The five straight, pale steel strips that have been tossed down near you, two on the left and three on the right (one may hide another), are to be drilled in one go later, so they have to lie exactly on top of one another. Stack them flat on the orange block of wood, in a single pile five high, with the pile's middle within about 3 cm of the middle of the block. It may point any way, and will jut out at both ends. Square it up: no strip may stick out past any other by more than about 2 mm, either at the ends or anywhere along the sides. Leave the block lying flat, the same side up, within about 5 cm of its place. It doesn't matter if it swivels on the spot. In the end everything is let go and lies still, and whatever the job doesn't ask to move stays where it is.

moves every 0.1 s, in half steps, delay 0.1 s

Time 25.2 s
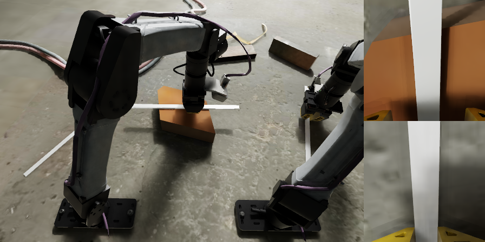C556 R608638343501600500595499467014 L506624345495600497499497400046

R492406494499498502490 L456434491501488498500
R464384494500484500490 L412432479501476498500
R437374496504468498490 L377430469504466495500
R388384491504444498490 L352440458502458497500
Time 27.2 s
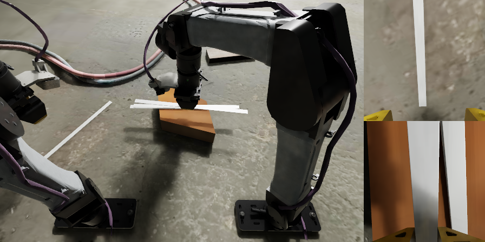C556 R503613340501600501511499599013 L401603319500600496584498446046

R493480499500484500490 L490486497
R503482500500492500490 L500486500
R504482501 L500486503
R503482502 L500486503
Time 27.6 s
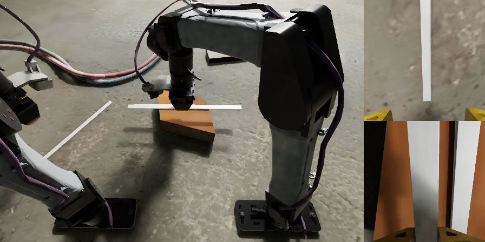C556 R501613340502600501503499600013 L399603318500600496584498446046

R503482502 L500490503
R502484501 L502494501
R502488501
R502492501
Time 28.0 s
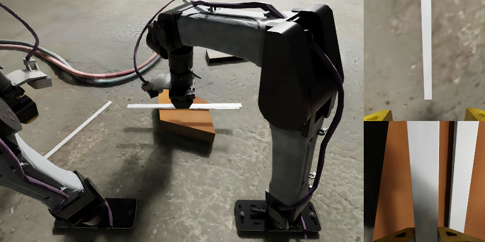C556 R501612340502600501501499600013 L399602318500600496584498445046

R502492501
R502494501
R502496501
R500496500
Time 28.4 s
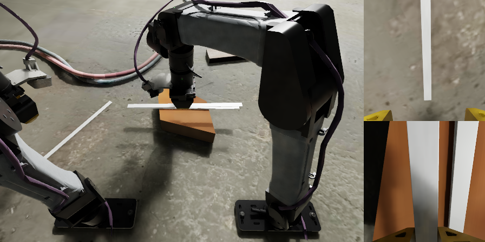C556 R501612340502600501501499600013 L399602318500600497584498445046

R498496499
R498496499
R497496500
R498496499
R498496499
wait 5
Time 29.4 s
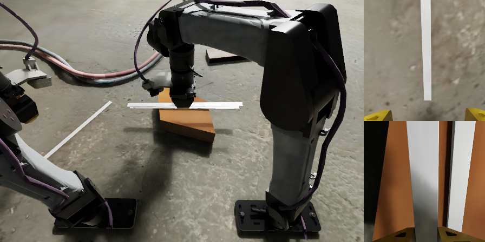C556 R501611340502600502501498600013 L399602318500600497584498445046

R499508507 L505516507
R499514514 L509530512
R498528529 L519572528
R498540544499502502490 L532606540
R498552544 L535630550
R496558538 L527640557
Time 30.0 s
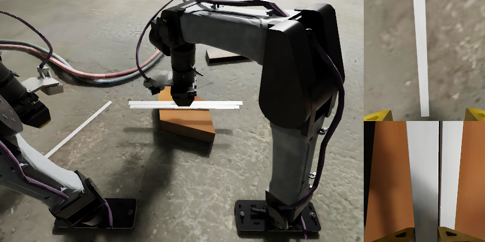C556 R502612343501600502503498600013 L403612320501600495583496444046

R493548522 L510634549505496504500
R491540511 L503624538505494504500
R496534505 L498596529506496505500
R499534502494498498490 L497576523506496505500
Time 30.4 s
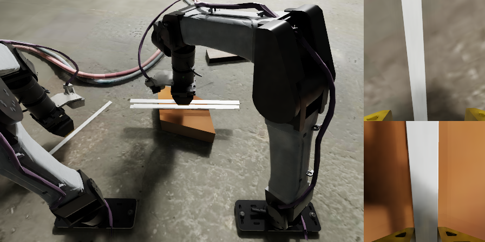C556 R501616347500600504503496600013 L406631325502600494583495444046

R501534498492498497490 L499558517505498504500
R502534497492498497490 L501552511
R502534497492498497490 L505544504
R502534497492498497490 L507540501
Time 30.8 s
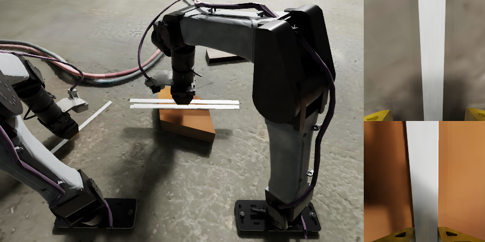C556 R501616347499600504503496600014 L405638327499600498583499445046

R502528497492498497490 L510530497
R501518498 L511526496
R500506500 L512524494
L513524493495498496500
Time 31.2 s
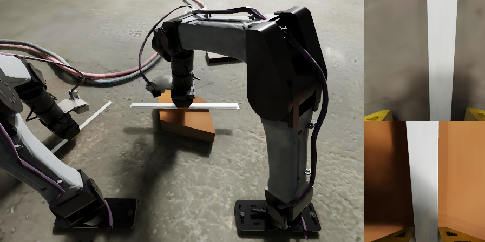C556 R501620347501600501502499600014 L404639328499600499583501445046

L513524490495498496500
L513524490492500497500
L512518491494500498500
L508510496
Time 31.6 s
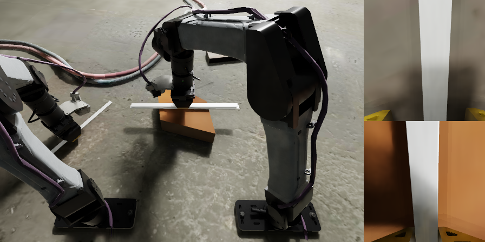C556 R501620347500600501502499600014 L405641327499600498584499445046

L507510498
L507510498
L507510498
L507510498
L507510498
L507510498
L507510498
L507510498
L507510498
R500498500500500500533 L507510498497500498460
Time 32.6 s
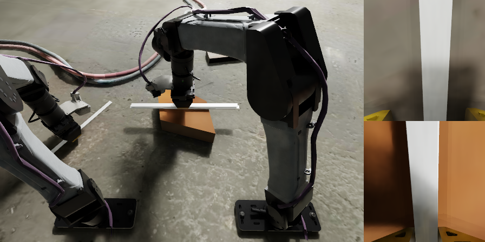C556 R501620347500600501502499600014 L405641327499600497584500445046

R500498500500500500533 L507510498497500498460
R500498500500500500525 L505510497498500499475
L504510495498500499488
L504510495497500498488
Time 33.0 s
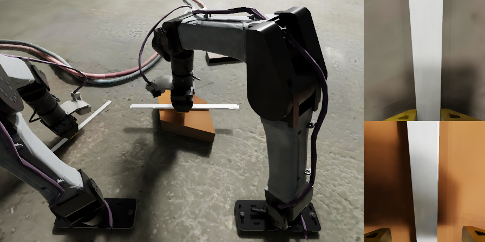C556 R501620347500600501502499600045 L405641328499600497584499445013

L504510495497500498488
R503486500 L504496495
R503476500 L504480495
R527462501501500508495 L508446496
R549450503502500514495 L510410497498502499490
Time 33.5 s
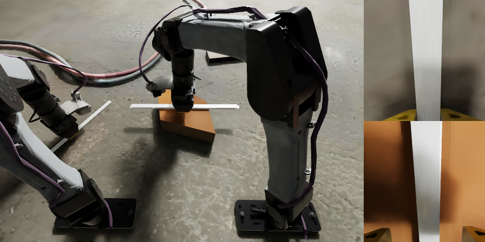C556 R501619347501600500502500600045 L406640327500600496584498446013

R590454499503500522487 L535388504502510501490
R616460494503498528490 L561378507504518501490
R627474493504494534485 L610394502500532500490
R621482501507490536489 L640410500497540498490
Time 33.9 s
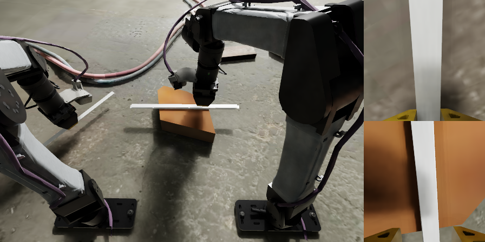C556 R519614346492600499507502600030 L412627330499600498579500439013

R614488503508486539484 L658422499497544498490
R613490502509484540489 L657424501498542499490
R607492500510484539490 L652430504500540500490
R601494498510482536495 L652440507501540498490
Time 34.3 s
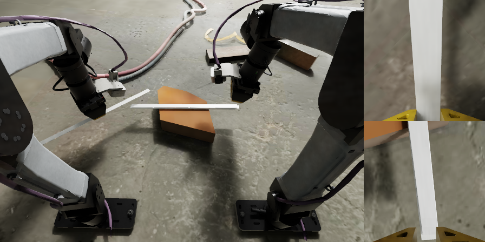C556 R543613347475597500510503599010 L438618332498600496558497419013

R567512492509480530492 L652458507501540498490
R540534488506480525500 L653478508500540500490
R509560489502484517500 L657494511497540500490
R492576494500486510500 L657496516500540500490
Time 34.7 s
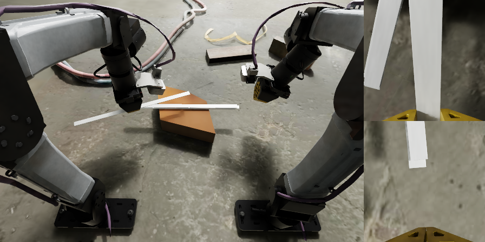C556 R558616346463593503507500600000 L465614334498600497533498405013

R490564503502492507500 L652492520501540498490
R494548508505494504500 L646490521504540498490
R493528509506496505500 L610488515501530498490
R492516507505496504500 L578488510501522498490
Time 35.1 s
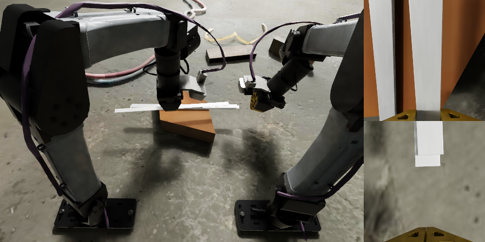C556 R558625345461592500503501600000 L492616337497600497508497400013

R490510503 L532484505500512500490
R491510498 L508482503
R492510497 L496482502
R491510495 L495482503
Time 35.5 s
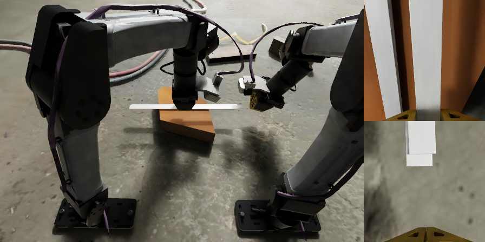C556 R558625346461592502502499600000 L499617338497600497502497400013

R492508497 L496482505
R494504498 L496482505
L496486505
L496490502
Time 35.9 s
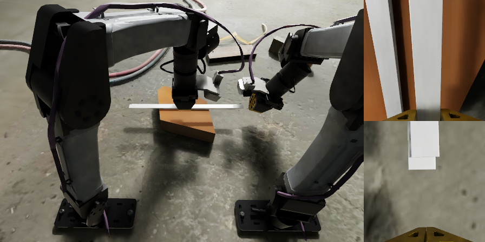C556 R557626346460591502502499600000 L499615338497600497501497400013

L496494502
L498494503
L499496504
L500496503
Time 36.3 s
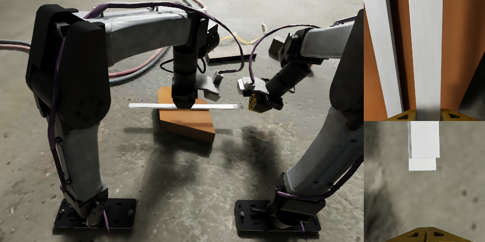C556 R557626346459591502502499600000 L499615338497600496500496400013

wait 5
L500502510
L499508517
L500520533
L500534543
L502546542
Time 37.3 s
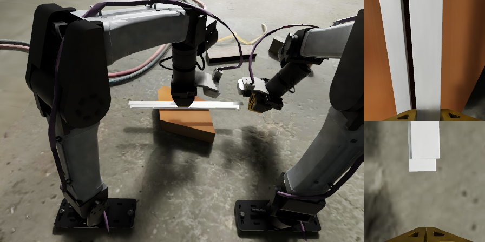C556 R557626346459591502502499600000 L499614340498600498501498400013

L504552534
L505540519
L506532512
L503526505
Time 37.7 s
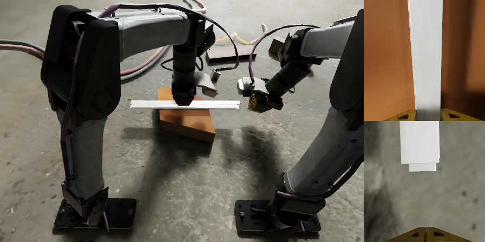C556 R557626346459591502502499600000 L499619345497600498501498400013

L500524503
L498524499
L497524498
L497524498
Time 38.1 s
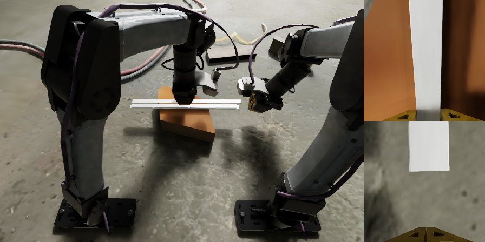C556 R557626346459591502502499600000 L500619346498600499500499400013

L497524498
L497522498
L497518498
L498508499
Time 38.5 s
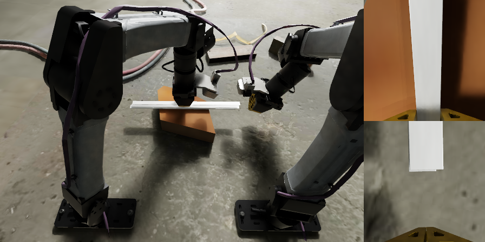C556 R557626346459591501502499600000 L499622345497600498500498400013

hold
hold
hold
L501498498500500500534
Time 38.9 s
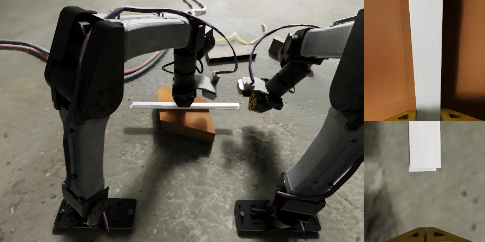C556 R557626346459591501502499600000 L499622345497600497500497400013

L501498498500500500534
L501498498500500500525
hold
hold
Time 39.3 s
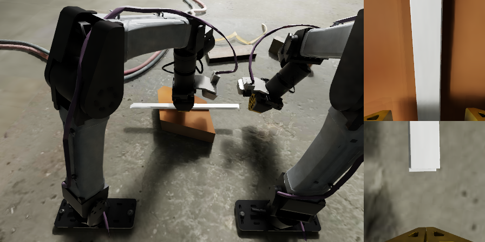C556 R557626346459591501502499600000 L499622345497600497500497400046

hold
L500486500
L498474499
L474456500501500496495
L452442500500500490495
L410440498500500480488
L379442492501500470490
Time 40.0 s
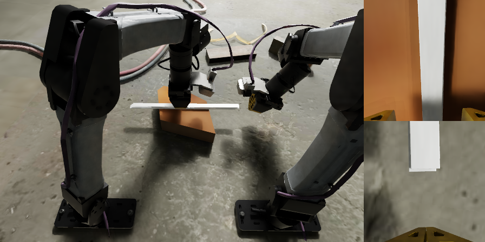C556 R557626346459591501502499600000 L495619346498600497501497400040

L366454486502504466485
L372462494502508461489
L383468497504512460485
L386470497505516458490
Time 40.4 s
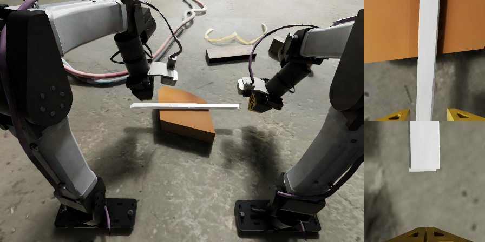C556 R557626346459591501502499600000 L470613346513599496507495400020

L389470489505516458489
L394468483505518458494
L426468480504518465492
L455470485505518471500
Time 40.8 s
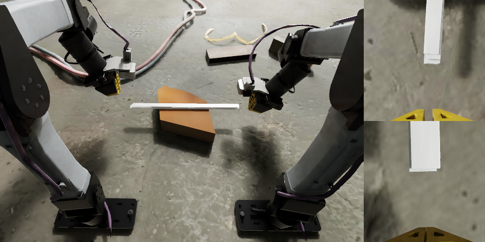C556 R557626346459591501502499600000 L446610347529596498508496400002

L492480491502518478500
L511488493500514484500
L516490492499510489500
L514490495499504492500
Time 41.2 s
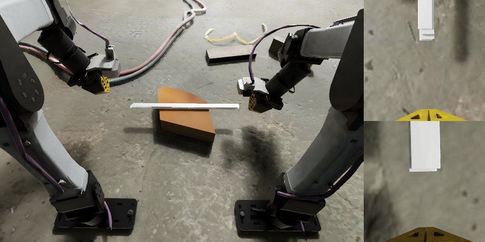C556 R557626346459591501502499600000 L442609346536593498501497400000

L512490497499502492500
L512490497499502492500
L510492497498502493500
L507496498
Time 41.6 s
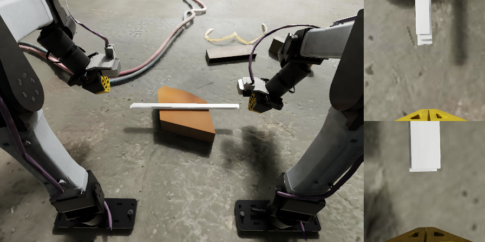C556 R557626346459591501502499600000 L443608346538592497500497400000

L504498498
hold
hold
hold
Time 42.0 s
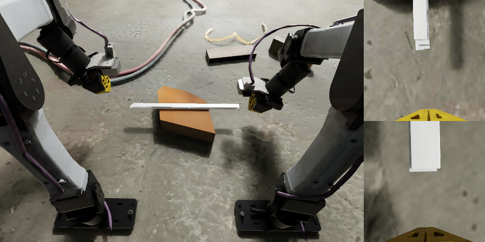C556 R557626346459591501502499600000 L443607345540592496499496400000

hold
L500510500
L500518500
L503540500
L504562501
L506576502
L505580509
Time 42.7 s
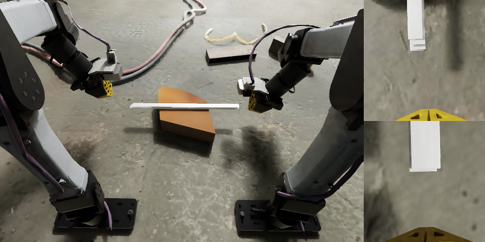C556 R557626346459591501502499600000 L444612344540591495499494400000

L506580512506498502500
L507578513507498501500
L506564512507498501500
L505548514506498502500
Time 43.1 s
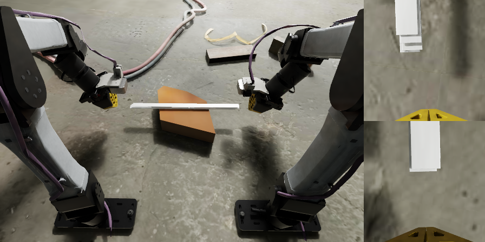C556 R557626346459591501502499600000 L445624343540591494499494400000

L505530514506498502500
L505518509
L503514502
L503512500
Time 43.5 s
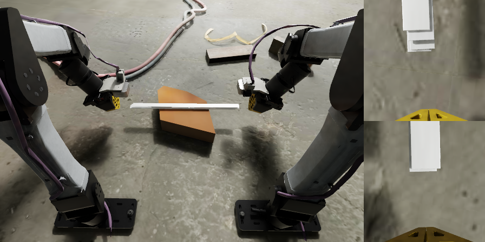C556 R557626346459591501502499600000 L445627345540592497498497400000

L504510498
L505510497
L504508498
L503504500
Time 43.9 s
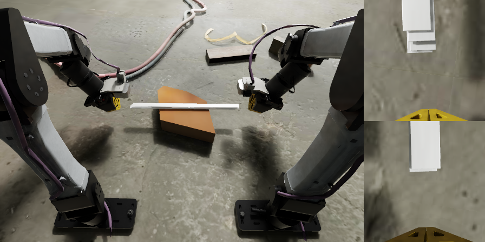C556 R557626346459591501502499600000 L445628345540592497499497400000

hold
hold
hold
hold
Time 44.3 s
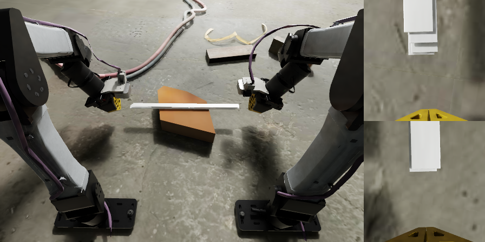C556 R557626346459591501502499600000 L445629345540592497500497400000

R494500501 L506500499
R487500500 L512500501
R472500501500502500500 L528500504
R460500502 L538498507
R456500504 L539498508
R461496510506506499500 L535496507
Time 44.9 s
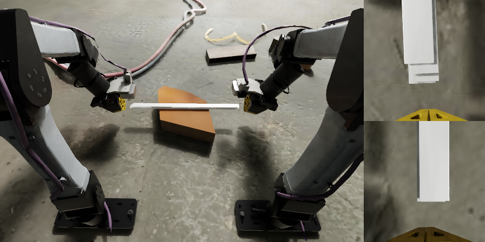C556 R552627345459591498500502600000 L450629345539592495498496400000

R470494512506508499500 L528496507
R475492513507508501500 L525494504
R480494512507506501500 L519492505
R481494511506504502500 L520490503
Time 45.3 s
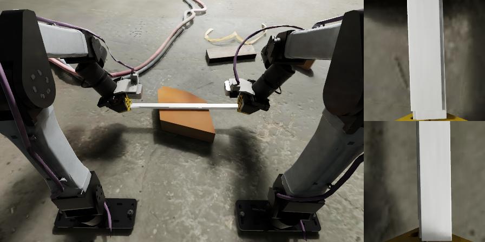C556 R547627345460592499502502600000 L453630345538592495500495400000

R487494510506502502500 L520488503505502497500
R490492510506502502500 L520486503505504497500
R490492510508500503500 L519486502505504494500
R490492510508500503500 L519486502505504494500
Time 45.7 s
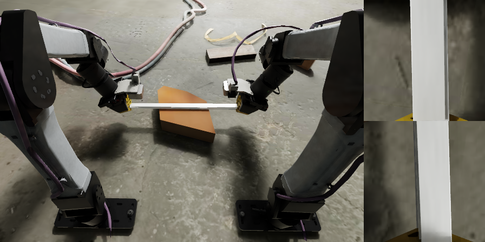C556 R547627345461592499503502600000 L454630346537593495501494400000

R490492510508500503500 L520486503505504494500
R490492510506500505500 L520486503505504494500
R492494507 L519486502505502494500
R492496504 L516488502505502494500
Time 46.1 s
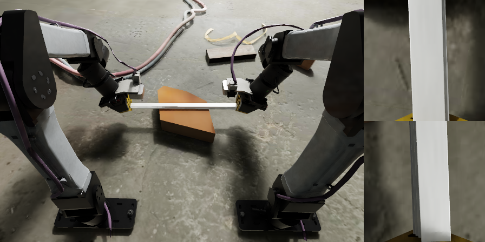C556 R546627346461592501503500600000 L454630346537593495500495400000

R492496504 L513488503502502494500
R493496502 L513488503502502494500
R492496501 L512490501502500494500
R492496501 L512490501502500494500
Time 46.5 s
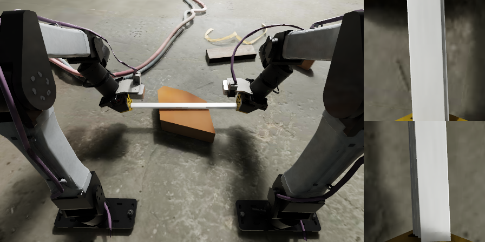C556 R547627346462592502503500600000 L454630346536593496499496400000

R490496500 L510492503502500494500
R490494500 L510494500499500494500
R490494497 L510494500499500494500
R490494497 L509494502
R490494497 L507494501
R491494498 L509494502
R490494497 L510494500
R490494497 L508494499
R490496497 L507494501
R490494497 L509494502
R491494498 L507494501
R501494498 L497494500
R514494498 L484494500
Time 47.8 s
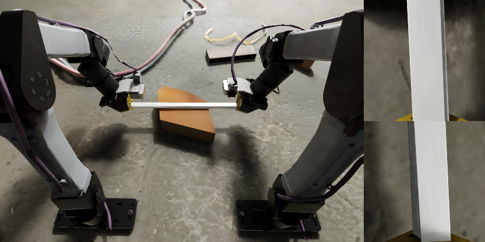C556 R547627347462592502504499600000 L455630346537593497499497400000

R525494497 L473494502
R531492496 L458494502
R528496497 L455498503
R528500497498498493500 L457506500498500509500
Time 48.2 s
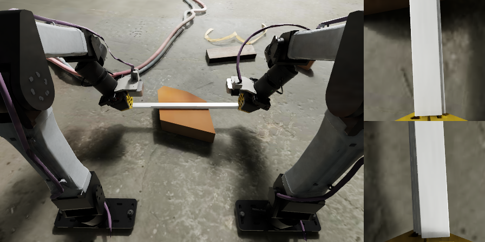C556 R548626347456590503504499600000 L456627346543590497499498400000

R527502498497498490500 L458514498497500513500
R527504498497500488500 L457516497496500515500
R527504498497500488540 L457516497496498515540
R528504499497500488540 L457516497496498515540
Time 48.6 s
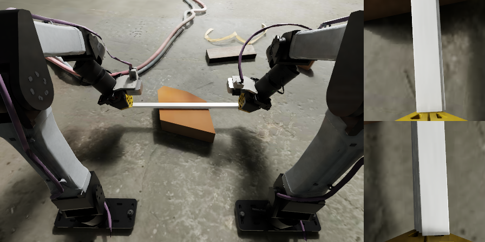C556 R548626346455589503503498600007 L456627346545589498498498400008

R527506498496500489531 L460516499496498515531
R525508497497500488507 L464518500496500515507
R521512496496502489500 L471518498496500515500
R515512497497500490500 L478518496496500515500
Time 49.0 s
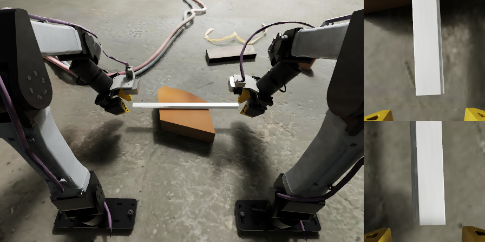C556 R549625347456590503503498600045 L453626347545589498499499400046

R510510497498500493500 L484514495496500512500
R507508498 L488510496497500508500
R493506499 L504506498
R480504500 L517502498
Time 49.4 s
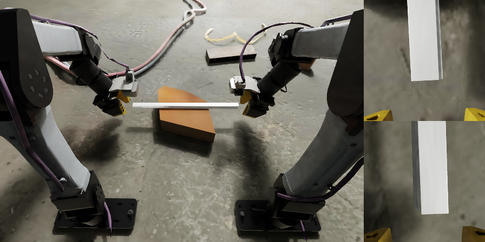C556 R551625346460592502503499600045 L451628346540592496498497400046

R460502499 L540496498
R444500500 L557494499
R445498502 L558494500
R455496503 L548492500
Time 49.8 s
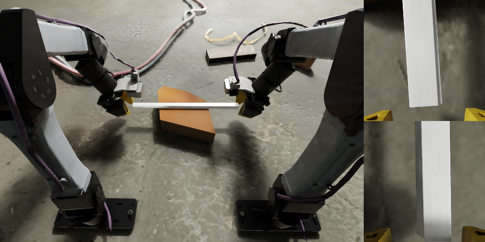C556 R546625346460592501501500600045 L455629346539592494496495400046

R472496503500506503500 L529492502504494498500
R482498504503506502500 L517490501504494498500
R489496504503504502500 L513488503505494497500
R490498503 L512488501507496498500
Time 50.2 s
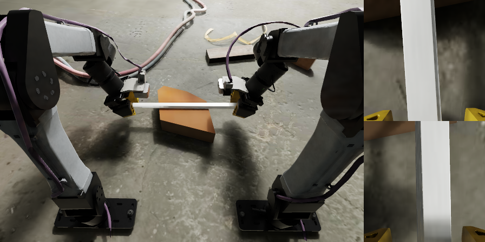C556 R543625346461592500502501600045 L459629346538592493497494400046

R490496503 L512488501507496498500
R490496503 L512486501507498498500
R490496500503502502460 L509486505505498497460
R493496499503502502460 L508492503504498498460
